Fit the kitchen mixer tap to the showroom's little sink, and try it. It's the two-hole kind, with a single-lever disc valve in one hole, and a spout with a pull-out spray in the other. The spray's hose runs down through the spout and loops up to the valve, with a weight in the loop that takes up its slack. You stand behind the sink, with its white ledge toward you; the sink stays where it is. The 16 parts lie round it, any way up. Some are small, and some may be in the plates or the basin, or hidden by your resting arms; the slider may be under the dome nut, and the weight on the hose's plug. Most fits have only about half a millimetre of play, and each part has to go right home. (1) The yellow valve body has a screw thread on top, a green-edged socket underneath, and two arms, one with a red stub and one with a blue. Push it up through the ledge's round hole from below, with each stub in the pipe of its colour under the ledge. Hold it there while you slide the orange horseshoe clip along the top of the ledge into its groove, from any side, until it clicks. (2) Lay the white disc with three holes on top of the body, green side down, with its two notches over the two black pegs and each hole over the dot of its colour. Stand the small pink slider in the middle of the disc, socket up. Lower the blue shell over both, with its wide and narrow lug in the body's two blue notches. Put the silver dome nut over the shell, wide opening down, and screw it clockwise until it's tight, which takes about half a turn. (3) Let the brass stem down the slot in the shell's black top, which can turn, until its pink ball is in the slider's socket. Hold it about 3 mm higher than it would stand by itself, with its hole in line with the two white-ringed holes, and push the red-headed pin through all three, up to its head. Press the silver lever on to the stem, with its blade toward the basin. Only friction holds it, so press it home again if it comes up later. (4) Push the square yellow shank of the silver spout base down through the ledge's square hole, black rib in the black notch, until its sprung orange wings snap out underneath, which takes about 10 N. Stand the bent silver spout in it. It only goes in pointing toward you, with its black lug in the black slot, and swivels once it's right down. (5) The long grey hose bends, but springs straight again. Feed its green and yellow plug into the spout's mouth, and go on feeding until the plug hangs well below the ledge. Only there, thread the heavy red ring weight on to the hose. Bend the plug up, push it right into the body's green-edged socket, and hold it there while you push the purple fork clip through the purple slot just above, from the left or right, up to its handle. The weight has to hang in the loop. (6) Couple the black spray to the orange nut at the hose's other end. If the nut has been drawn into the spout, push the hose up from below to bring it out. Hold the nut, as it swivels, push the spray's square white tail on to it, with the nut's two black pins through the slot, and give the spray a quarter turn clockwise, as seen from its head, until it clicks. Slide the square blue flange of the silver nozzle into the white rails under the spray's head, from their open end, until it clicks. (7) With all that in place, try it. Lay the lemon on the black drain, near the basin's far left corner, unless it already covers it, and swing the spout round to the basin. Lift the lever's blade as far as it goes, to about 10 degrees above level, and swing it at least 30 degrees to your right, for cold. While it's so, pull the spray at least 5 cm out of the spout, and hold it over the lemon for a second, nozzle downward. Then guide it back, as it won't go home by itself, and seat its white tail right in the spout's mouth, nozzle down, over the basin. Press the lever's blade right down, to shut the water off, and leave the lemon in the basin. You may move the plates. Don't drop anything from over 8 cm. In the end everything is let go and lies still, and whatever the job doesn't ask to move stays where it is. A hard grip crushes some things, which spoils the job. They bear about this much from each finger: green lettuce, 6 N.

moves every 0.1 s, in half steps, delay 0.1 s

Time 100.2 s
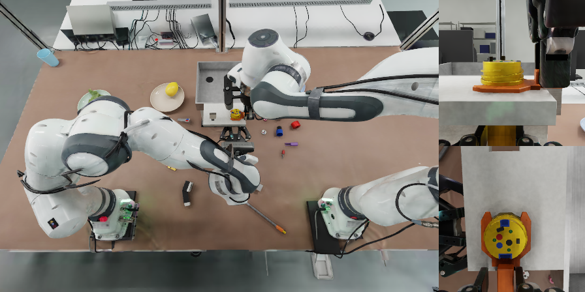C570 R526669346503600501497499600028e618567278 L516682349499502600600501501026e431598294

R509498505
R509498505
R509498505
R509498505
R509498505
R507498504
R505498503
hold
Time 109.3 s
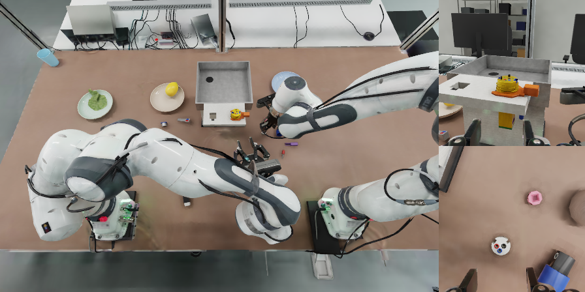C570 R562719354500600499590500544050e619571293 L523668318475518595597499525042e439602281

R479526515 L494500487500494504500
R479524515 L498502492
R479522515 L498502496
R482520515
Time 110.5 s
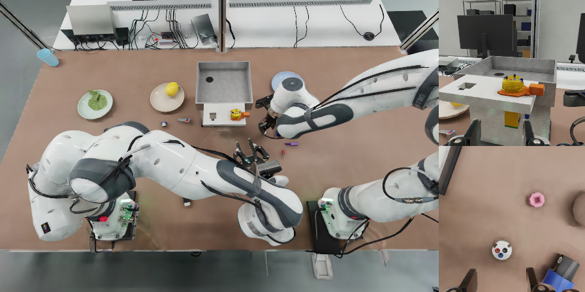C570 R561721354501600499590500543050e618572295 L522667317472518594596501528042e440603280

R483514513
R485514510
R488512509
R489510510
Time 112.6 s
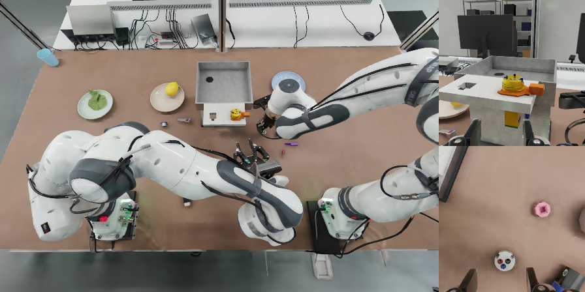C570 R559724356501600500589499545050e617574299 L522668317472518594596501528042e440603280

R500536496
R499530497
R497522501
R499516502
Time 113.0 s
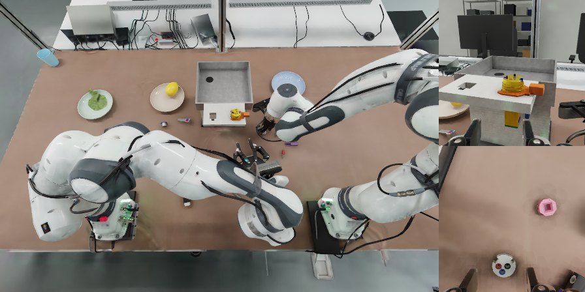C570 R560730355501600500589500545050e616577302 L522668317472518594596501528042e440603280

R499514502
R499514502
R499512502
R500512500
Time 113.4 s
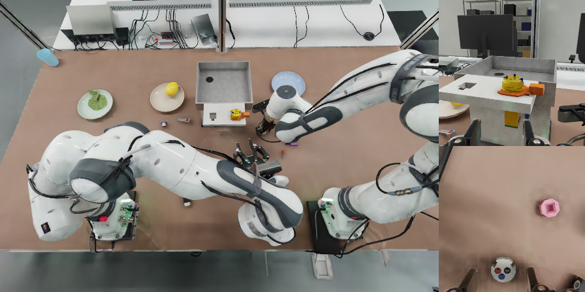C570 R560732355501600500589500545050e615578304 L522668317472518594596501528042e440603280

R500510500
R500508500
R499506502
R499504502
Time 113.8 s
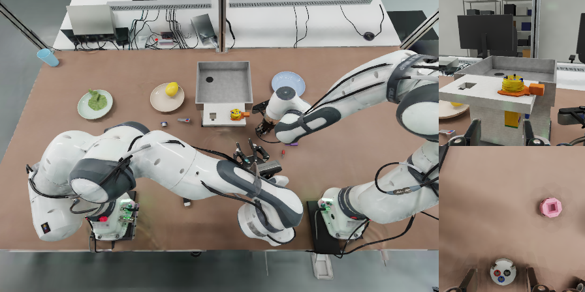C570 R560734355501600500589500545050e614579305 L522668317472518594596501528042e440603280

hold
hold
hold
hold
R500502500500500500460
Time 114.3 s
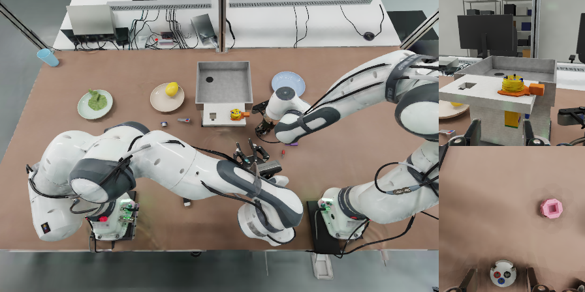C570 R559734355501600500589500545050e614579305 L522668317472518594596501528042e440603280

R500500500500500500460
R500500500500500500460
R500500500500500500466
R501502498500500500475
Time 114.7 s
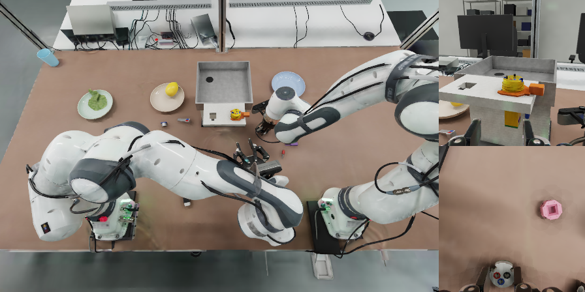C570 R559734356500600500589499545025e614579305 L522668317472518594596501528042e440603280

R501502498500500500475
R501502498500500500475
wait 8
R501480498
R501458498
R511412497500498500490
R521366496501496498490
R534330497500488496490
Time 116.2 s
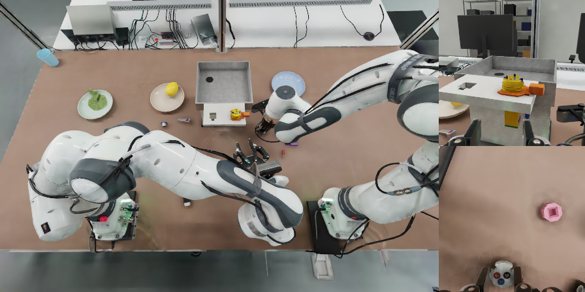C570 R558731356500600501589500545025e615577303 L522668317472518594596501528042e440603280

R537360492500488496490
R543358486500486496490
R534360478500482496490
R525348478499476497490
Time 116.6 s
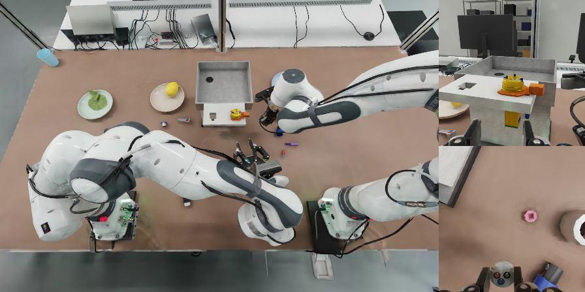C570 R561710359502600503587497549025e621569289 L522668317472518594596501528042e440603280

R504336477499472497490
R487330478499470497490
R462334475498468499490
R441342469496466502490
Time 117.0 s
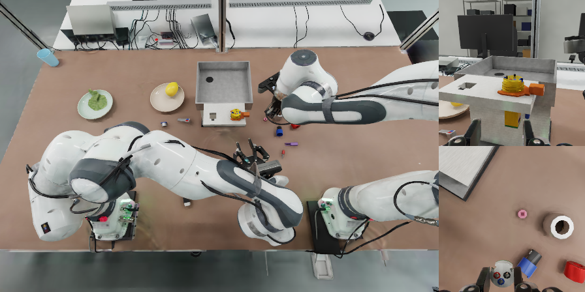C570 R561688359505600506581493558025e625565274 L522668317472518594596501528042e440603280

R418356462493464503490
R402368457491464504490
R384386452490462505490
R375398448489462507490
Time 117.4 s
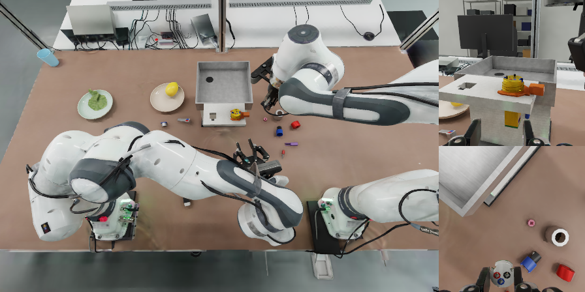C570 R550667356505600508571491570025e626564267 L522668317472518594596501528042e440603280

R378424450487466506490
R385448454485468505490
R403466463484472504490
R414482469484474504490
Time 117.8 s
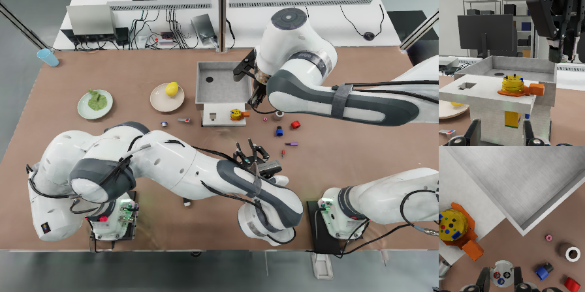C570 R535656351502600509562492578025e624565268 L522668317472518594596501528042e440603280

R422490474486478503490
R441492478489480503490
R451500480490482501490
R462504482491484499490
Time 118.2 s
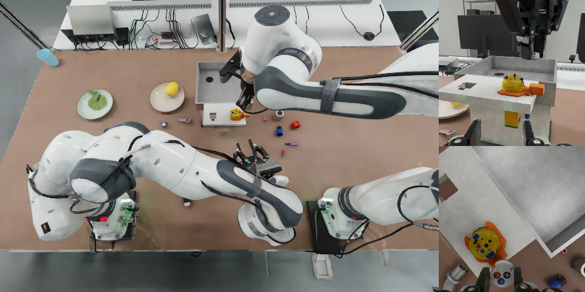C570 R523655349499600505556497583025e620566275 L522668317472518594596501528042e440603280

R472502485494486499490
R476504486494486499490
R479506488497488498490
R481502489497488498490
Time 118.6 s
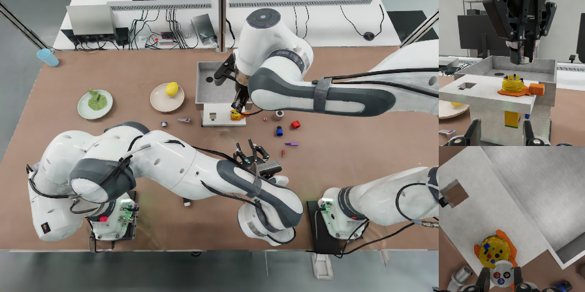C570 R519657348499600503554498584025e618567278 L522668317472518594596501528042e440603280

R483504490496490500490
R483504490497490501490
R485504491497492501490
R485504491497492501490
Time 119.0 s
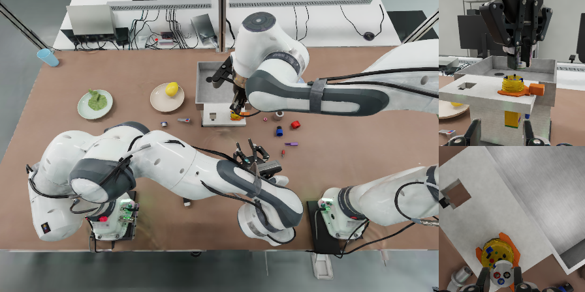C570 R518659347499600503553498585025e617568280 L522668317472518594596501528042e440603280

R487502490497492501490
R487500490497492501490
R489498491499492502490
R489496491499492502490
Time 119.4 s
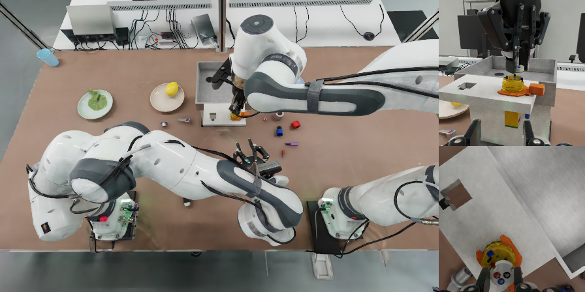C570 R517661347499600502552499585025e617568280 L522668317472518594596501528042e440603280

R490496489499492502490
R492496490498492499490
R493494489498494499490
R493494489497494501490
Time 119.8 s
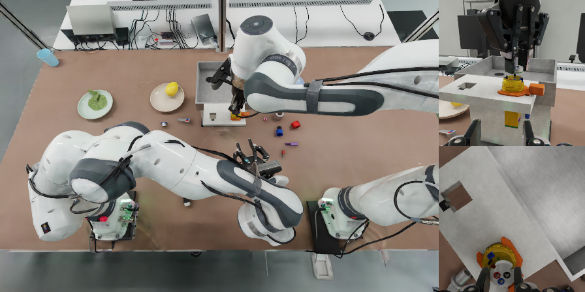C570 R517661347499600503552498586025e617568281 L522668317472518594596501528042e440603280

R493494489497494501490
R493492489497494501490
R493492489497494501490
R493492489497494501490
R493492489497494501490
R493492489497494501490
R493492491497494501490
R497494493
R499496497
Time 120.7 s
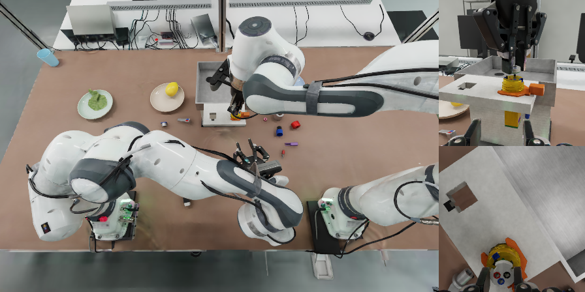C570 R516661346499600503551498586025e616568281 L522668317472518594596501528042e440603280

R503498499
R503498499
R503498499
R503498499
R503498499
R503498499
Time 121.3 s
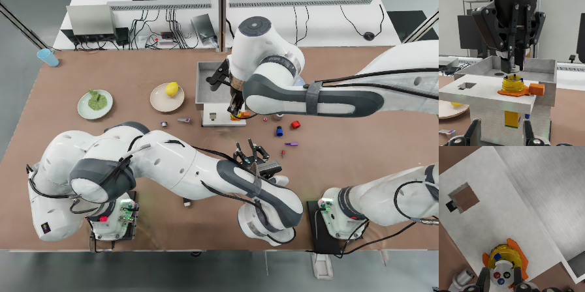C570 R516661346499600503550498587025e616568281 L522668317472518594596501528042e440603280

R504498498
hold
R500500496
R499500495
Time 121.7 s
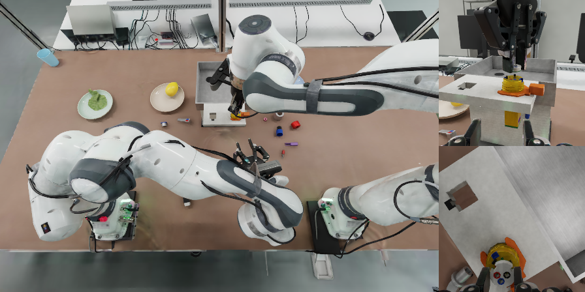C570 R516660347499600502549498587025e616568281 L522668317472518594596501528042e440603280

R499500495
R499500495
hold
hold
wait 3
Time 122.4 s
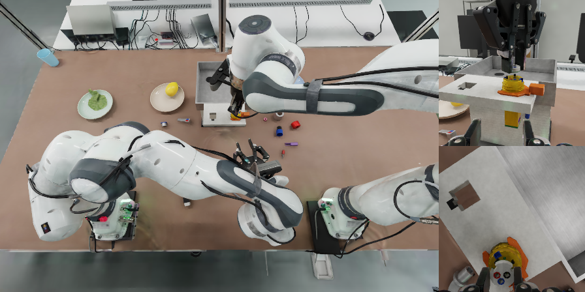C570 R516660346499600501549499587025e616568281 L522668317472518594596501528042e440603280

hold
R502500501
R502502501499500497490
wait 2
R498502503
R498502503
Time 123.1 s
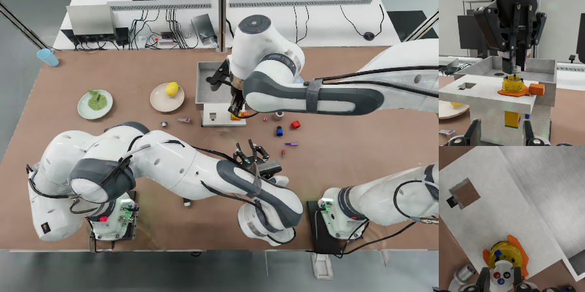C570 R516661346499600501549500587025e616568281 L522667317472518594596501528042e440603280

R498502503
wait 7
R501504503502498497490
R501504503
R501504503
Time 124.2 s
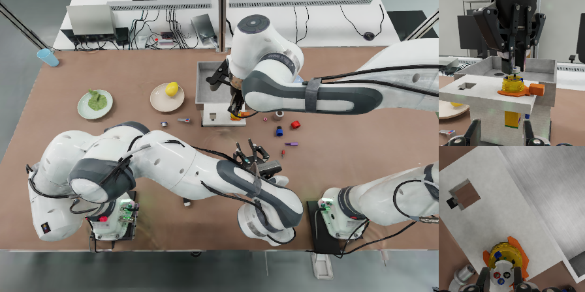C570 R516661346500600500549500587025e616568282 L522667317472518594596501528042e440603280

hold
hold
hold
hold
hold
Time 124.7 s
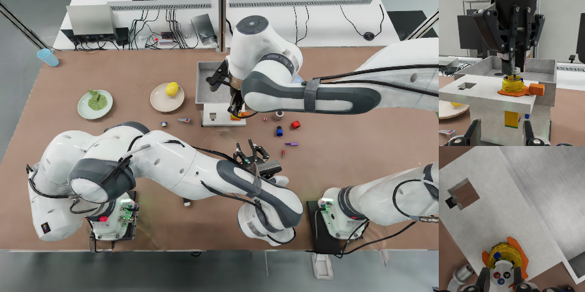C570 R516661346500600500548499587025e616569282 L522667317472518594596501528042e440603280

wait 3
R500502500
R499504502
hold
hold
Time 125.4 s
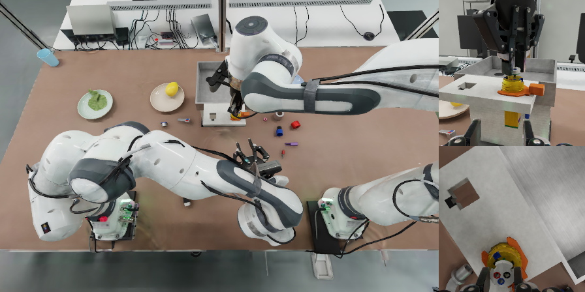C570 R516662346501600501548499588025e616569282 L522667317472518594596501528042e440603280

hold
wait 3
R500502500
R500504500
R500504500
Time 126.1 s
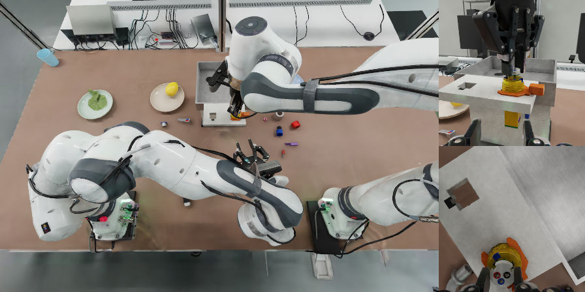C570 R516662346501600501548499588025e615569283 L522667317472518594596501528042e440603280

hold
hold
hold
hold
R502502501
R502504501
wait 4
R500504500
R501506498
R501506498
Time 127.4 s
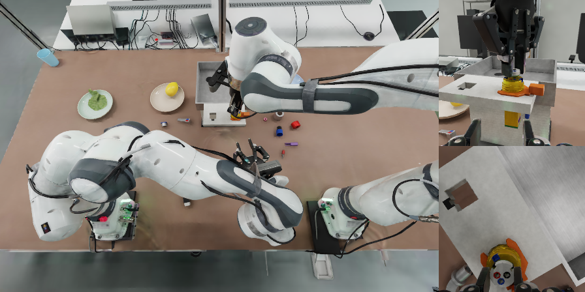C570 R516662346501600501549499587025e615569283 L522667317472518594596501528042e440603280

R503504499
R503504499
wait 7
R504502498
R504504498
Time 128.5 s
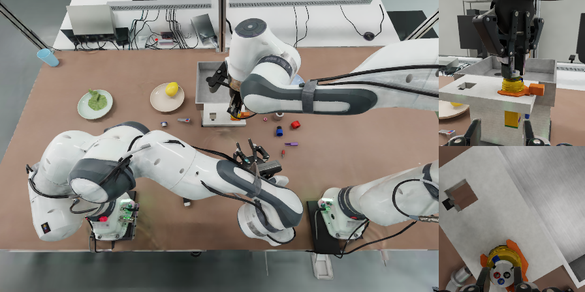C570 R516663346501600501548499587025e615569283 L522667317472518594596501528042e440603280

R504504498
R504504498
R504504498
R504504498
R504504498
R504504498
R504504498
R504504498
R505506496
R507508497
R507508497
R507508497
R507508497
R507508497
R507508497
R507508497
R507508497
R507508497
R507508497
R508510495
R508510495
R508510495
R508510495
R508510495
R508510495
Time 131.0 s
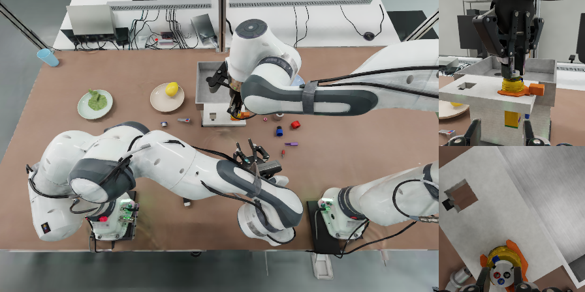C570 R516663346500600502548498588025e615569283 L522667317472518594596501528042e440603280

R508510495
R508510495
R508510495
R508508495
R508508495
R508508495
R508508495
R508508495
R508508495
R508508495
R508508495
R508508495
R508508495
R508506495
R508506495
R508506495
R508506495
R508506495
R508506495
R508506495
R508506495
R508506495
R508506495
R508506495
R508506495
R508506495
R508506495
R508506495
R508506495
R508506495
R508506495
R508506495
R508506495
R510504495
R510504495
R510504495
R510504495
R510504495
R510504495
R510504495
R510504495
R510504495
R510504495
R511504493
R511504493
R511504493
R511504493
R511504493
R511504493
R511504493
R511504493
R511504493
R511504493
R512504491
R512504491
R512504491
R512504491
R512504491
R512504491
R512504491
R512504491
R512504491
R512504491
R512504491
R513504489
R513504489
R512504491
R512504491
R512504491
R512504491
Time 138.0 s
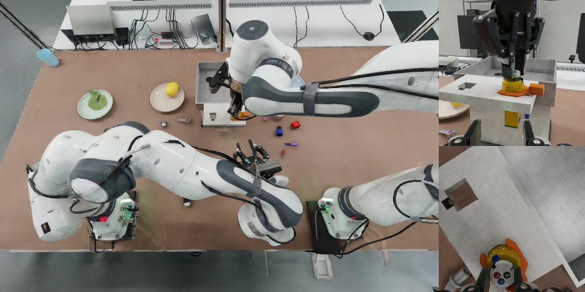C570 R516663346500600502548498588025e616568282 L522667317472518594596501528042e440603280

R511500493
R510496495
R510496495
R508496495
R504498498
R501498498
R497500501
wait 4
R497500501497502501514
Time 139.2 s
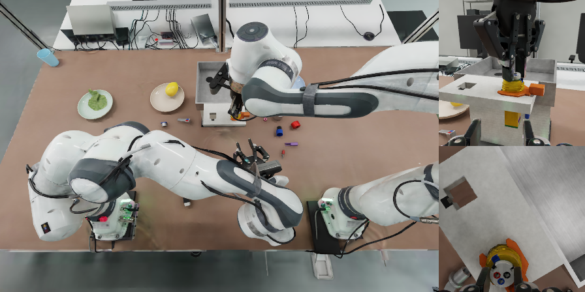C570 R516664346500600502548498588025e616568282 L522667317472518594596501528042e440603280

R500500500500500500510
R500500500500500500510
hold
R495496501
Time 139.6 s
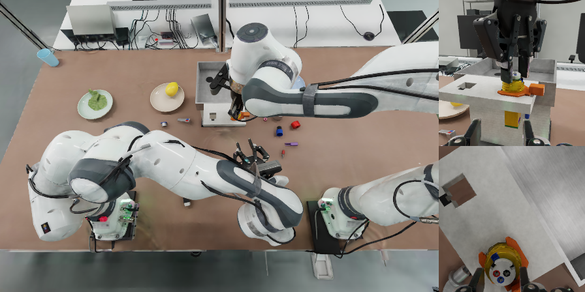C570 R517664346501600502548498587036e616568282 L522667317472518594596501528042e440603280

R495496501
R495496501
R495496501
R495496501
R495496501
R495496501
R495496501
R495496501
R495496501
R495496501
R495496501
R495496501
R495496501
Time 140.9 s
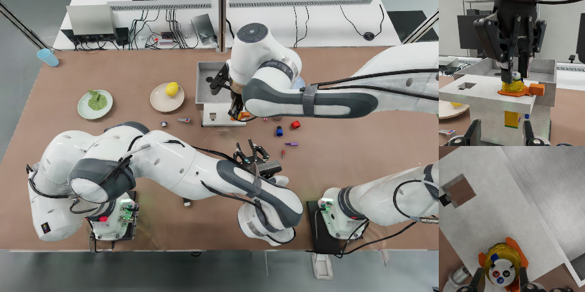C570 R517665346501600502549498587034e616568282 L522667317472518594596501528042e440603280

R497496501
R497496501
R497496501
R497496501
R497496501
R497496501
R497496501
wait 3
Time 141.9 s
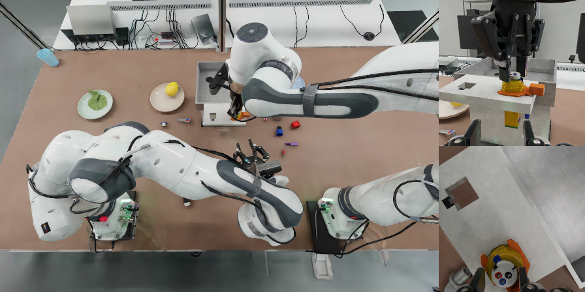C570 R516664346500600502548498588034e616568282 L522667317472518594596501528042e440603280

R503502502
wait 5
R503480499500500500506
R504458498500500500506
R534430502497504501506
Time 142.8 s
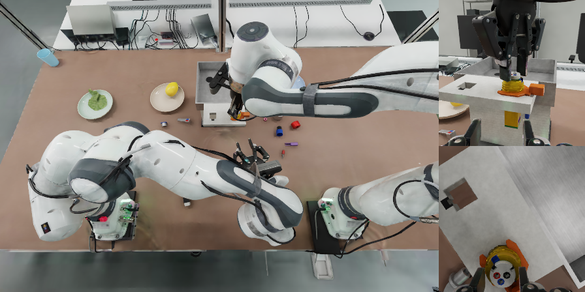C570 R516663346500600503548498587037e616568281 L522667317472518594596501528042e440603280

R566406502497506501500
R588430509496510502500
R599462513495510504500
R603500515494510506500
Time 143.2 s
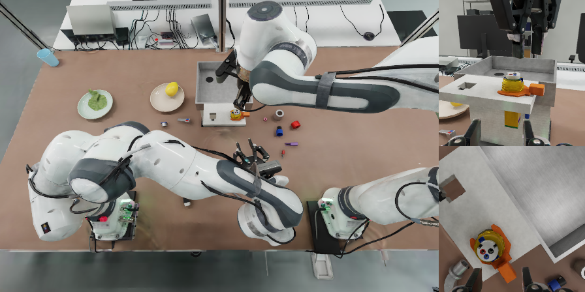C570 R523653349500600503553498585041e619567277 L522667317472518594596501528042e440603280

R580518506492506505500
R575534508494506506500
R567540512496506507500
R571548517498508508500
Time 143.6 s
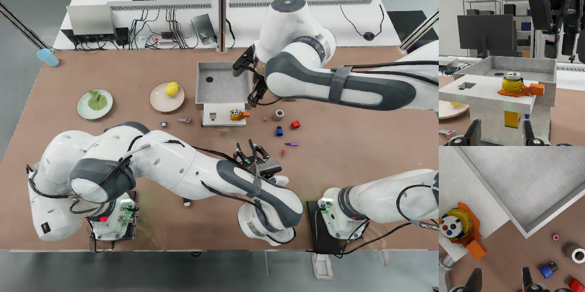C570 R536656353501600500559500581041e623565273 L522667317472518594596501528042e440603280

R558536512498506508500
R557542513498506508500
R555548514499508506500
R558558516499510506500
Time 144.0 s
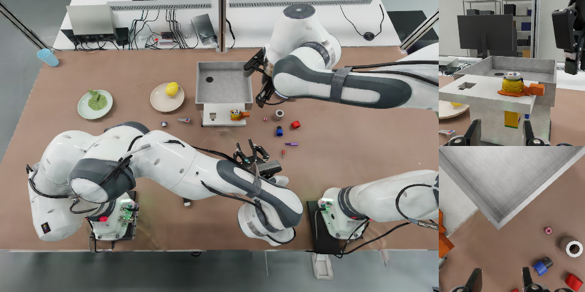C570 R544663357500600499564501577041e624565272 L522667317472518594596501528042e440603280

R547546512500506507500
R543552514500506507500
R539560516500508507500
R540572519499508506500
